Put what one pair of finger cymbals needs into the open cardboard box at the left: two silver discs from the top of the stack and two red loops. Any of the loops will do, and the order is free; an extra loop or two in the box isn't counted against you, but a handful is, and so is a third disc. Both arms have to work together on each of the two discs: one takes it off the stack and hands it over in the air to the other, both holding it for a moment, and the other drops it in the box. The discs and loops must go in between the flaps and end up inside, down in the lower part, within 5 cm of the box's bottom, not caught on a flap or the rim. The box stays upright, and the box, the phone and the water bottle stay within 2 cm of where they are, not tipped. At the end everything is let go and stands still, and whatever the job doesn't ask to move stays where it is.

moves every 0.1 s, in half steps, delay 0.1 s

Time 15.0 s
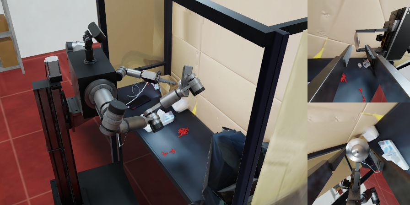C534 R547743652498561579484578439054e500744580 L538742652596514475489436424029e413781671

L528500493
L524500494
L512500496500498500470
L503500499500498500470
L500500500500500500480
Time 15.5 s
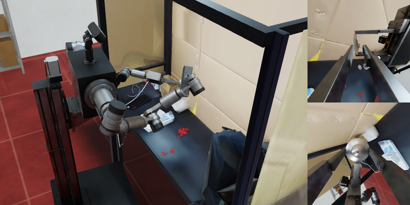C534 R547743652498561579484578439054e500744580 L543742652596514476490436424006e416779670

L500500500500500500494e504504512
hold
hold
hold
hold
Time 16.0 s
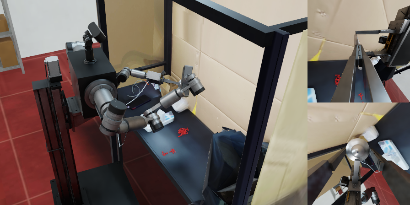C534 R547743652498561579483578439054e500744580 L543742652596514476490436424001e416780671

hold
R500500500500500500514
R498500499500500500510
R499498497
R500496496
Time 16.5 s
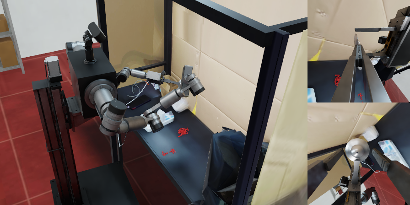C534 R547743652498561579483578439064e501744579 L543742651596514476490436424001e416780671

R503490482
R505484470
R518506451489504500500 L493502512502496501499
R529528434479506499500 L486506527503492503499
R542550422471510498500e540506462 L484516554506482507499
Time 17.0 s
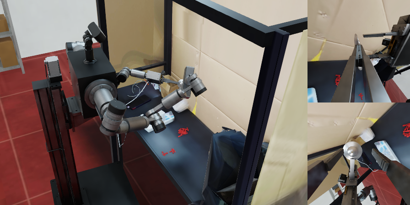C534 R550744641499567574482573434064e505744576 L542742654597515479493437423001e415779669

R551564416466512500500e540510455 L485522575509472510499
R551572415466512500500 L484530594510466512499
R551572416466512500500 L483534607512462513499
R552572419466514500500 L484536611514460514499
R552572419464514499500 L484534611514458514499e503498499
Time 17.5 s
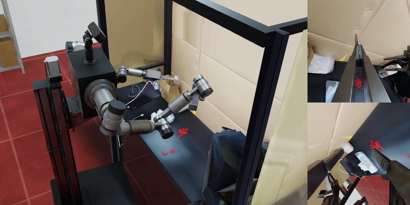C534 R563763620507587550473549417064e514746566 L538749679596525512524446419001e412778663

R550572418464514499500 L482534611514460514499e510502512
R550572418466514500500 L481532613517460513499
R548572418466516500500 L482532611515460512499
R549570416466518500500 L480532610514460514499e526502521
R549568414467518503500 L483536596513464511499e527508536
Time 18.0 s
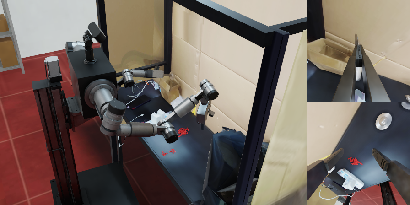C534 R576782599511598518461521410064e518747559 L533759709580533549559461430001e414777664

R549568414468520501500 L489536581512468509499
R541562426474518501500 L495538547506482507499
R534558438478514500500 L501536520503494503499e497512531
R520546463487508501500 L502522505e497512531
R508538484494504500500 L501506503
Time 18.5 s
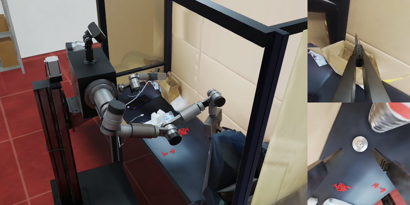C534 R586798581511599495449501414064e521747555 L532769720570534563571469437001e417779669

R502520494 L500500500500500500540
R499506497 L500500500500500500540
L500500500500500500536
L500502500500500500522e501504515
L500500500500500500509e501504515
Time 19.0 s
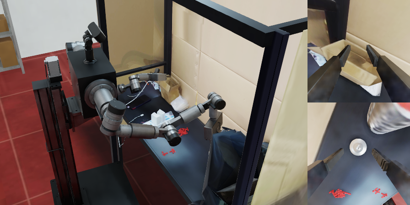C534 R587801581511599494449501414064e521747554 L532768720570534563571468437045e417779671

hold
hold
hold
hold
R502514501 L499488491500504500514
R503528499 L500476483500508500514
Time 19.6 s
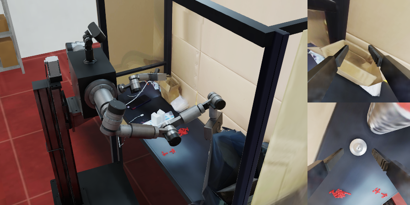C534 R587801581512599494448501414064e521748554 L532767719571534562570468436052e416780673

R501540498 L499488452503520503506
R500544500 L496504424506530507500
R498536499 L493518404509540510500
R498524499 L491524392508544512500
R500512500 L492528386508544512500
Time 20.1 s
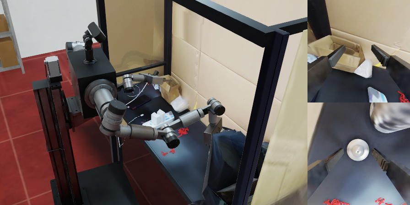C534 R587810581512599494448501414064e519750553 L531768699584536541550477417059e410782674

L492528386509544510500
L489528387509544510500
L490530385509544510500e476504502
L490530385507544509500e479502494
L488532384507544511500
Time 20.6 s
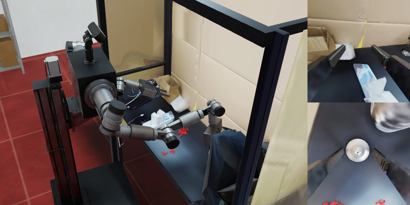C534 R587811581512599494448500414064e519751553 L529775668591541508514488402059e404784678

L488532384507544509500
L487532386508542507500e503500497
L485532387510542508500e504496482
L483532385507542509500
L483534385507544509500
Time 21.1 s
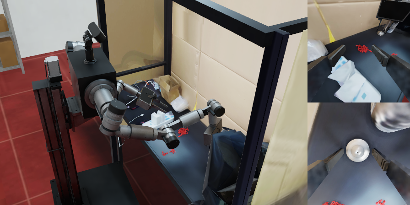C534 R587811581512599494448500414064e519751553 L525784637584549475474495403059e405784678

Re496498511 L482534389509544510500e528494487
Re496498511 L481536390510544508500e527490474
L480536388507542509500
L479538392508542507500
L478536393508544507500e545482476
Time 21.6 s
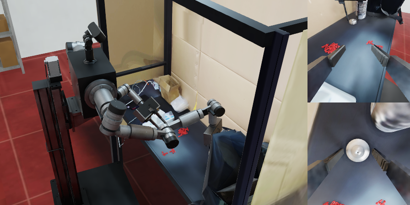C534 R587811581511599494448501415064e519751554 L519794607564558450438499421059e415782676

L480536405508540507500e536478460
L483530415506534507500
L489530445505522504500
L494528470503512503500e504492478
L496516488501506503500e493496480
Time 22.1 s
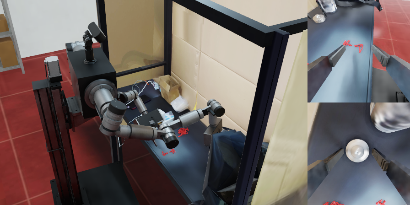C534 R587811580511599493448500415064e518751554 L516803589546564439419501441059e423778671

L497504497
hold
hold
hold
L504502491500504500487
R500502500 L506504483500510500487
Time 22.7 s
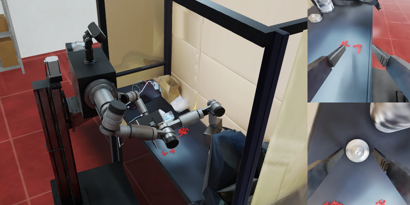C534 R587811580511599493448500415064e518751554 L515804588544565437418500442052e424777669

L512510479501514498493
L513516477501514498500e526486493
L509522488500508500500e508492490
L501524496
L500520500
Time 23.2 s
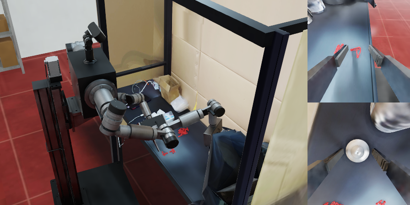C534 R587811580512599493448500415064e518751554 L518807583539564434414500450046e428775669

L500514500
L500506500
hold
hold
hold
L500506500500500500477
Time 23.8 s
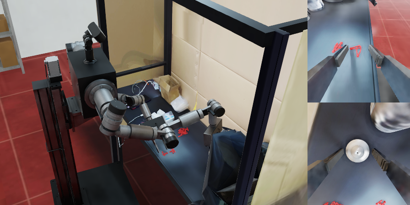C534 R587811580512599493448500415064e518751554 L518809583539564434414500450046e427775669

L498512499500500500477
L498514499500500500486
L500512500
L500510500
L500510500
